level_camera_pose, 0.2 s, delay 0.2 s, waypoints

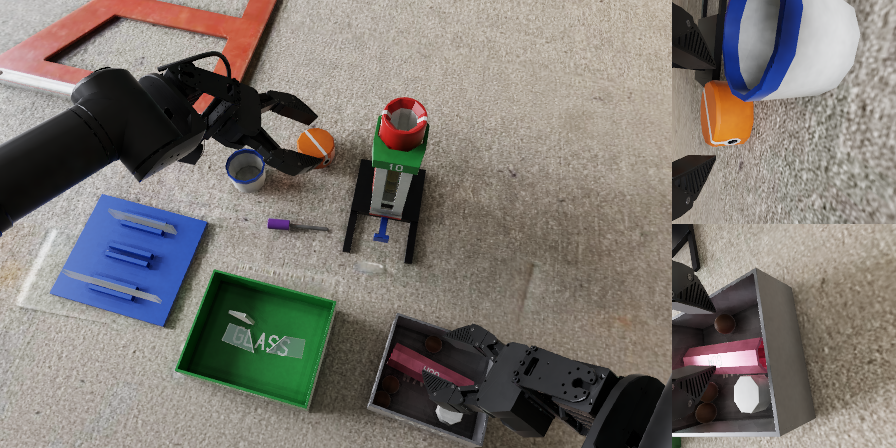R 143 698 116, -38 85 36, -55 10 -83, 50. L -34 722 474, 78 61 9, -11 0 99, 81. Camera 761, 0 91 41, 100 0 0
R536675279462585536445510417050 L491681368578561509489500599081

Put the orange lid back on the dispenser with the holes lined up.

R536660279462585536444510418055 L491684368578562509489500599048
